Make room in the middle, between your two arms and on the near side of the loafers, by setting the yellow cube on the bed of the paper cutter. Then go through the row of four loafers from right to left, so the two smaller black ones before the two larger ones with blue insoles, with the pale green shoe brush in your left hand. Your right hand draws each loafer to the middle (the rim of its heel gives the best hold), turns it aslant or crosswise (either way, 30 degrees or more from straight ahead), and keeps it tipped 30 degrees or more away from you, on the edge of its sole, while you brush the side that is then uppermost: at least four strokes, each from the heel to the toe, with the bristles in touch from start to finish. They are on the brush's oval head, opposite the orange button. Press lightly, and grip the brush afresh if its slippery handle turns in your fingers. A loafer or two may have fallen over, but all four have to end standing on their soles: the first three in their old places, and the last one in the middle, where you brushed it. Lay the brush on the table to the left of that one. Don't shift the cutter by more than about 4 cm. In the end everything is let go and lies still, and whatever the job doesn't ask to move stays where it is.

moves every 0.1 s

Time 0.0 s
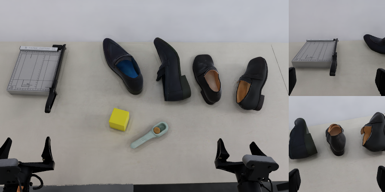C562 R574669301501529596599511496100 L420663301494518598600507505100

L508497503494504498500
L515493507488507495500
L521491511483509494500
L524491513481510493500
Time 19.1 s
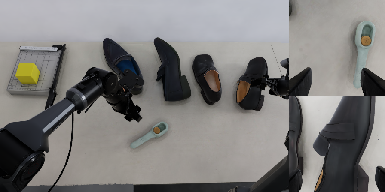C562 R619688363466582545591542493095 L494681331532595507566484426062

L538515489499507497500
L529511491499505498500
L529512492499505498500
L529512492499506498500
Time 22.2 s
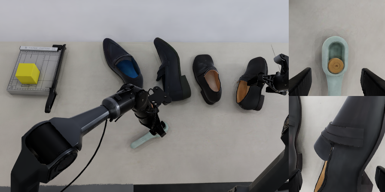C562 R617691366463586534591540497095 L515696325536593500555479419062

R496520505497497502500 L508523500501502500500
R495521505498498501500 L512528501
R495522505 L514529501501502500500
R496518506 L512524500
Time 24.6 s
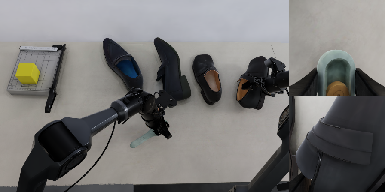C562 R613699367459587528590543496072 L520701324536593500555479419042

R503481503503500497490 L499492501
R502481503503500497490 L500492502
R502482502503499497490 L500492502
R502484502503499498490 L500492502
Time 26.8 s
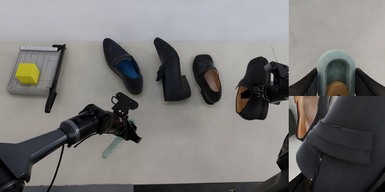C562 R599677346463588529593537506072 L490690320533591526577489438042

R481493479501497500490 L470493502507490498490
R477493476502496501490 L466492501507489498490
R472491472503495502490 L460491500508487498490
R478493481502496502490 L470493501506490498490
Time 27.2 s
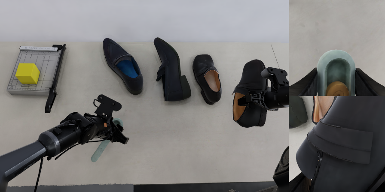C562 R592672338463588530593535512072 L478687319530588536584492447042

R475495483503496503490 L470493502507490498490
R470496482504495504490 L467492501507489498490
R465496478504494505490 L460490500508487498490
R473498484503496504490 L470493501506490499490
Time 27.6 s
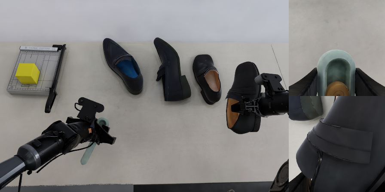C562 R584669331459586532591536520072 L467683318526585545590495458042

R471501487502495505490 L470493501506491498490
R466504487502494507490 L467492500507490498490
R459506486502492508490 L461490499508488498490
R468505490501494507490 L471493500506491499490
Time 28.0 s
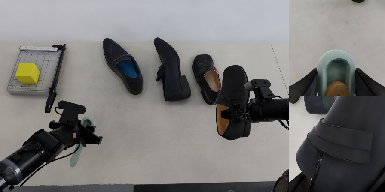C562 R573669326453583530587539528072 L455680318521582554595496469042

R467507492500494508490 L486497501504495499490
R463509493499493510490 L496500501
R457512492498491511490
R469509495498493509490
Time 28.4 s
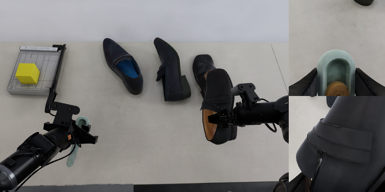C562 R564671324445579526582545536072 L453679318519581556596497472042

R469510496497493509490
R465513496496492510490 L501501501
R459517494494491511490
R456519494493490512490
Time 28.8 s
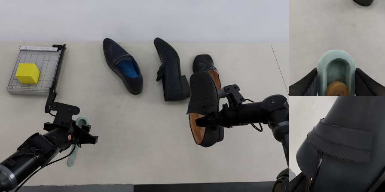C562 R553673322436575518574552544072 L453679318520580556596497471042

R457520495492491512490
R456521496492491511490
R470516497493495508490
R470516496493496508490
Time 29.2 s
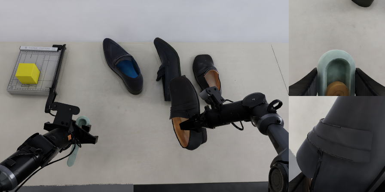C562 R540677320428569506562561549072 L453679318520580557596497471042

R467519495492495509490
R460522494491494510490
R471517494492496508490
R471518495491497507490
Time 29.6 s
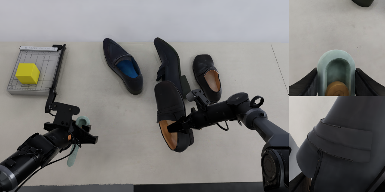C562 R529682319423563496554569549072 L453679318520580557596497471042

R467520495490497507490
R461523494489496508490
R472516496491498507490
R472516497491499507490
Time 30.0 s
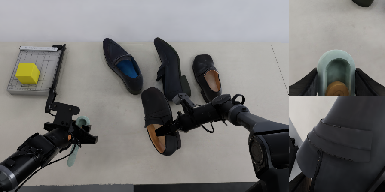C562 R519688317420558487547576545072 L453679318520580557596497471042

R469519497490499507490
R463523496489499507490
R473517496491499506490
R487519498494501503490
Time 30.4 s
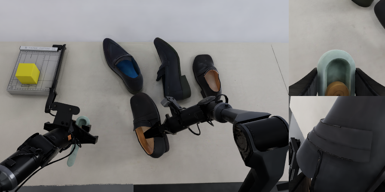C562 R509694317417553481543581540072 L453679318520580557596497471042

R497524500496503501490
R500523499497503501490
R500519497496502501490
R500513494496501501490
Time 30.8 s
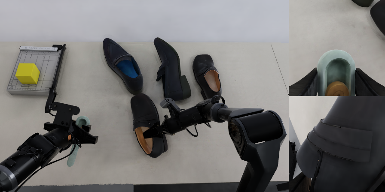C562 R509699318417553483544581540072 L453679318520580557596497471042

R500510494495500502490
R498504492496499502490
R497498491496498503490
R497499492496499503522
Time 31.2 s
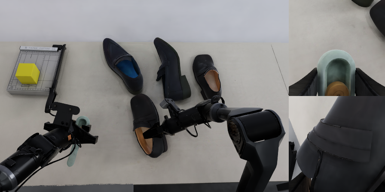C562 R509700318417553483544581540074 L453679318520580557596497471042

R498499492496499503522
R498499492496499503517
R499501493496500502500
R499502493496500501500
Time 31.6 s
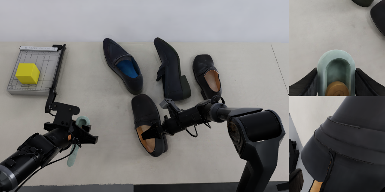C562 R509699318417552482542581540093 L453679318520580557596497471042

R499502493496500501500
R499502494496500501500
R504502496496500501500
R510503497497500500500
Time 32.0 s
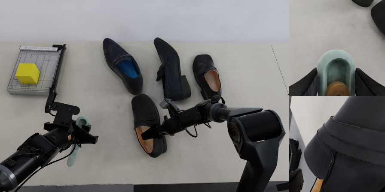C562 R509698317416550481540583540093 L453679318520580557596497471042

R518503500497501499500
R525504501
R530504501
R532503502
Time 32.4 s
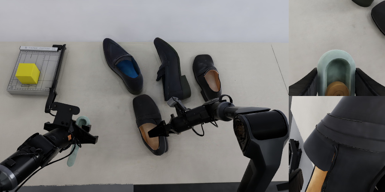C562 R514698319415550482541583538093 L453679318520580557596497471042

R533503502
R531502503
R526502503
R522502503500499498500
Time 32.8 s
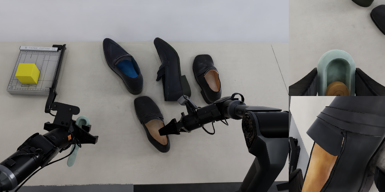C562 R524697321415550483542583537093 L453679318520580557596497471042

R519502501
R516502500500499497500
R514501500
R512500500500499498500
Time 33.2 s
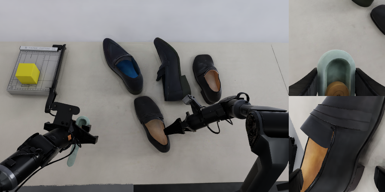C562 R529698321417552483544582537093 L453679318520580557596497471042

R512499501501500498500
R512499501
R511499500501500498500
R508500499
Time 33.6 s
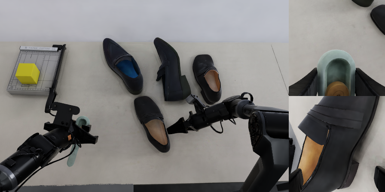C562 R531698322417553485545581538093 L453679318520580557596497471042

R506500499
R504500499
R504500498
R504500499
R504500499
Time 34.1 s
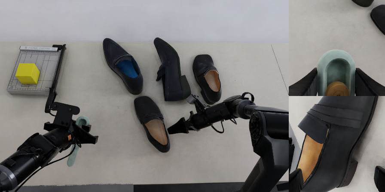C562 R532698322417554485545580538093 L453679318520580557596497471042

R503500499
hold
hold
hold
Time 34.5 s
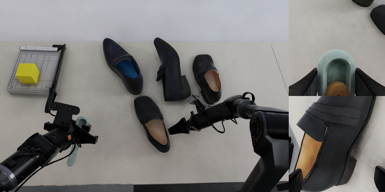C562 R533698322418555484546580538093 L453679318520580557596497471042

hold
R497484498503502493483
R494468496506505486483
R492460495507507480475
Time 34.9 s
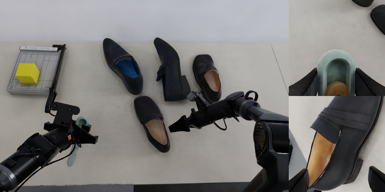C562 R532692322420559488550576541077 L453679318520580557596497471042

R492461494507509478483
R494468494505508476478
R495473494505506476485
R497478497505506475482
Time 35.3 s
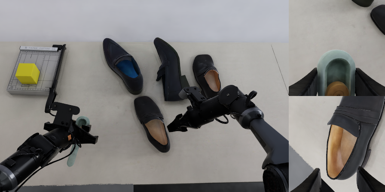C562 R528678318437577494569559543046 L453679318520580557596497471042

R498482498506507475488
R499485502508510476486
R498487504511511478491
R496490508514512480491
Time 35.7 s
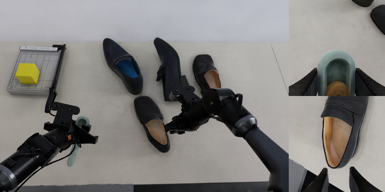C562 R527672314465593502586532540025 L453679318520580557596497471042

R493491510517512482495
R489496512520510484500
R485498513521509486500
R484506511519508486500
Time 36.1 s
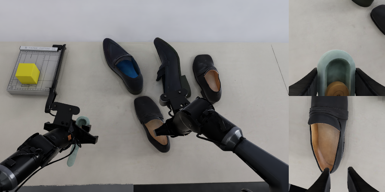C562 R526672314485597519593507536022 L453679318520580557596497471042

R485512508516507484500
R486519506514507482500
R488522504512507481500
R491516503508505488500
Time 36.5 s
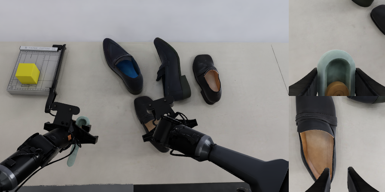C562 R522677314510593536594480526022 L453679318520580557596497471042

R493515505505502495500
R494514506
R494516506
R494517505
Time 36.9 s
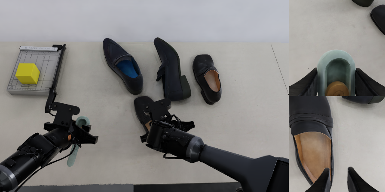C562 R522680315515591539594475523022 L453679318520580557596497471042

R494516505
R495515505
R495515505
R496516505
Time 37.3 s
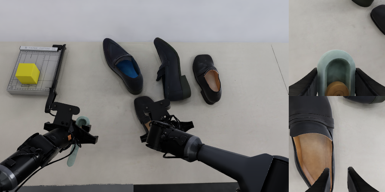C562 R522682316514591539594475523022 L453679318520580557596497471042

R496515504
R495512503
R495510502
R495509502
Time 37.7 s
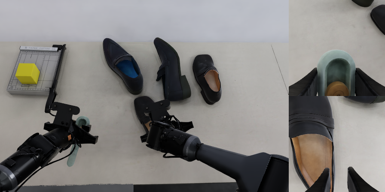C562 R523683316514591539594475523022 L453679318520580557596497471042

R495509502
R495508502
R496506502
R497504501
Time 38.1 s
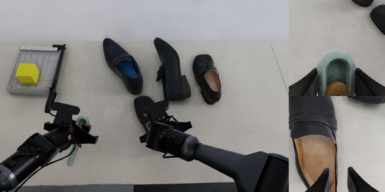C562 R522685317513591539594476524022 L453679318520580557596497471042

R499502500
hold
hold
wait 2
R501511505
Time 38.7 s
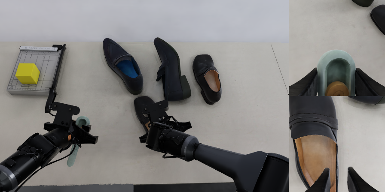C562 R521686317513591539594476525022 L453679318520580557596497471042

R502522510
R504528512
R503528511
R502523509
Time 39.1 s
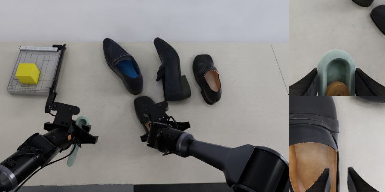C562 R523694320513591539594476525022 L453679318520580557596497471042

R501519508
R501514506
R501509504
R501505502
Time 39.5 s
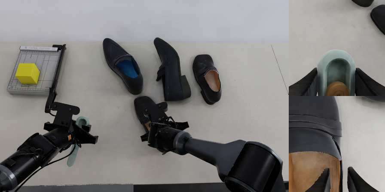C562 R523699322512591539594477525022 L453679318520580557596497471042

R501502501
R501501500500500500478
R501500500500500500478
R500500500500500500492
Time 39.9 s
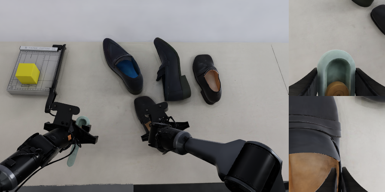C562 R523699322513591540594476525005 L453679318520580557596497471042

R500500499500500500495
R500500500500500500495
R500500499500500500495
R500497499
R500495500
R499489500
R499483500
R499477500
R499471501
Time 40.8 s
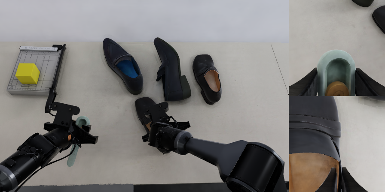C562 R524698321515591538593475526006 L453679318520580557596497471042

R496474503
R495480504503500503495
R495485504503500503495
R495487504502500503495
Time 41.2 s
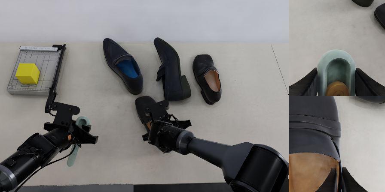C562 R524695321515591538593474526006 L453679318520580557596497471042

R495488504502500503495
R495488504502500503495
R496489504502501502495
R497493503
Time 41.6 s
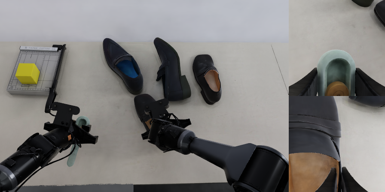C562 R523692322513591539594476526006 L453679318520580557596497471042

R499497501
hold
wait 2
R502487493
R504473486
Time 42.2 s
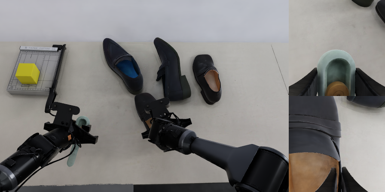C562 R523691322513591539594476525006 L453679318520580557596497471042

R505464481
R503473485
R499472490498494502495
R495468492496490504495
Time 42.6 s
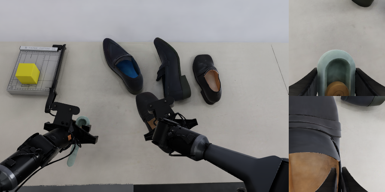C562 R525681317512591539594477525006 L453679318520580557596497471042

R494470494496490503495
R491477504496487505495
R487483512495483507495
R485493515492481508495
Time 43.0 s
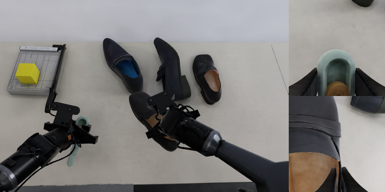C562 R523671317501595533590485541006 L453679318520580557596497471042

R481499514490480510495
R481508511488481511495
R481516510487481512495
R481519509487483515495
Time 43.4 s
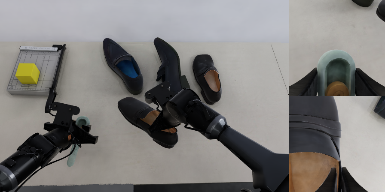C562 R519673320486598516580502560006 L453679318520580557596497471042

R481520509488485517495
R481519512490487520495
R481518514492489521495
R483520512491490521495
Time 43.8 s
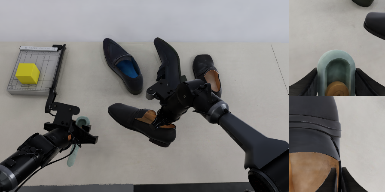C562 R516678323465594499568526569006 L453679318520580557596497471042

R485524509489491520495
R486527505487490519495
R487529501485490518495
R487528498484489518495
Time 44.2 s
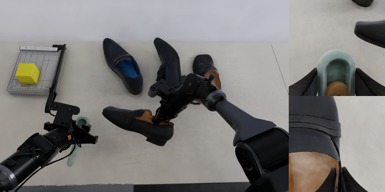C562 R513685325451586485556544570005 L453679318520580557596497471042

R487526499484489518495
R490522499489492513495 L512492499500502502490
R493518498494496508495 L525484498501504504490
R494515497496499505495 L530479498501504504490
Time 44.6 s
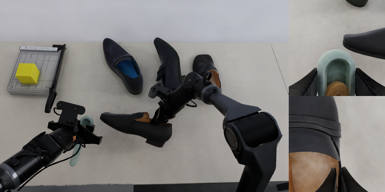C562 R511694326442576470542559569005 L458677317520580556595499468042

R495514497497500504495 L534484498502503505490
R496516497497501503495 L537493496503503506490
R497516496497501502495 L535499496503503505490
R498515495497501502495 L535500497504503505490
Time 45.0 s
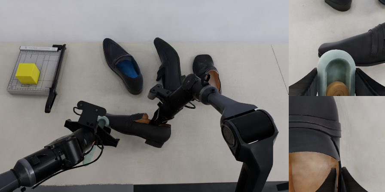C562 R511697326442575470541559569005 L470675316518580557593505463042

R497513495497501502495 L537501497505503504490
R497512495496501502495 L538501497505503504490
R497510495496501502495 L528500498504502503490
R497509494496501502495 L523500499503502503490
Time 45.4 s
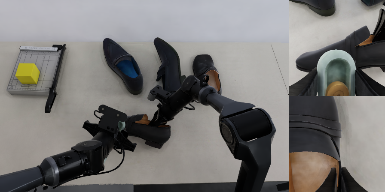C562 R511699326441575470541559569005 L482676315519578559591509459042

R498507494497501502495 L519500499503502503490
R498507494496501501495 L518500499503501503490
R498506494496501501495 L516499500503501503490
R498506494496501501495 L513498501502500503490
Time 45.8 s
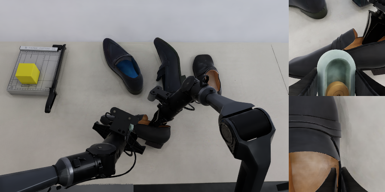C562 R511700326441575470541559569005 L489677315518578560589513456042

R498506495496501501495 L510498501502500503490
R498506494496501502495 L508498500
R498505495497501501495 L507498500502500502490
R498503496 L506498501
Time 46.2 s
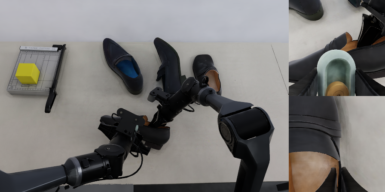C562 R511701326440574469541561568005 L492678314517578560588515456042

R499502497 L507498501502501502490
R499502498 L504497501
R500502498 L502496501
R500502499 L499496501
